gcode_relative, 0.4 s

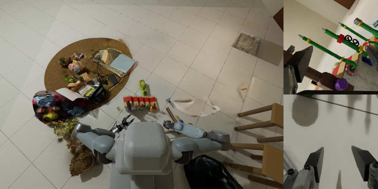R 263 -268 71, 26 26 -93, 93 -33 17, 45. L 305 105 242, 67 -74 9, -32 -39 -86, 80. Camera 27 25 1453, 41 -1 -91, 0 -100 2

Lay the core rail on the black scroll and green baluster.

T1 G91 G1 X-71.9 Y-49.2 Z0.9 A-12.9 B14.3 C20.8 S45.2
T2 G91 G1 X0.0 Y0.0 Z0.0 A0.0 B0.0 C0.0 S80.5
